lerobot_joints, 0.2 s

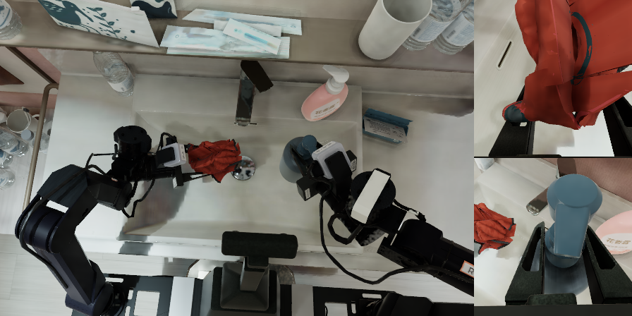R joints 58 77 -64 -1 -27 -5, 308 -83 330, 76 51 -40, 57 -82 3, 29. L joints -17 102 -30 -49 -52 36, 311 107 125, 23 -91 -33, -97 -24 -2, 49. Camera 143 25 979, 21 1 -98, 6 -100 0
{"right_j1.pos": 58.3, "right_j2.pos": 76.7, "right_j3.pos": -63.8, "right_j4.pos": -0.8, "right_j5.pos": -26.8, "right_j6.pos": -5.2, "right_grip.pos": 29, "left_j1.pos": -16.7, "left_j2.pos": 101.5, "left_j3.pos": -29.6, "left_j4.pos": -48.6, "left_j5.pos": -52.3, "left_j6.pos": 35.8, "left_grip.pos": 48}

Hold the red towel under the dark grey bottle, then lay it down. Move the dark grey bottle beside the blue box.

{"right_j1.pos": 53.4, "right_j2.pos": 71.8, "right_j3.pos": -59.0, "right_j4.pos": -4.3, "right_j5.pos": -23.1, "right_j6.pos": -5.4, "right_grip.pos": 0, "left_j1.pos": -10.8, "left_j2.pos": 98.4, "left_j3.pos": -30.1, "left_j4.pos": -36.9, "left_j5.pos": -53.3, "left_j6.pos": 40.5, "left_grip.pos": 12}
